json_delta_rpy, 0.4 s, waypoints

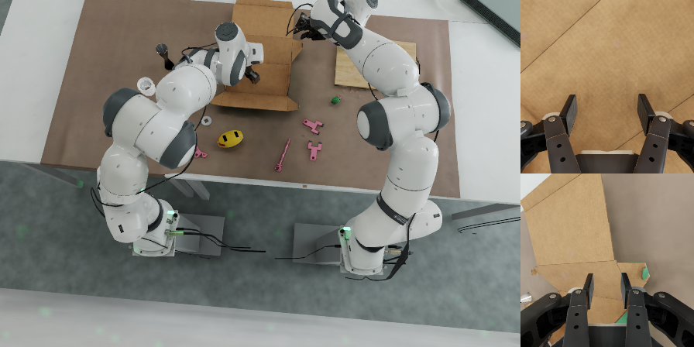R 726 -100 110, 23 54 -81, -14 -80 -58, 35. L 571 90 32, 18 -14 -97, -64 -77 -1, 65. Camera -141 -8 1182, 26 1 -97, 8 -100 1

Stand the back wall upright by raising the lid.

{"right": {"position": {"x": 69.8, "y": 5.8, "z": -20.0}, "rotation": {"roll": 16.6, "pitch": 0.2, "yaw": -2.0}}, "left": {"position": {"x": 4.7, "y": -7.6, "z": -22.0}, "rotation": {"roll": -0.5, "pitch": 0.4, "yaw": -0.7}, "grip": 0.75}}
